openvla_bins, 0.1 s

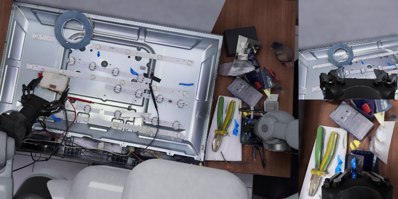R 344 99 1311, 0 8 100, 100 -1 0, 12. L -282 -48 1144, 35 -64 69, 91 41 -8, 89. Camera 1361, 0 -17 -99

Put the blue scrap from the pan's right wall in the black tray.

128 128 130 128 128 128 22 128 128 128 128 128 128 255
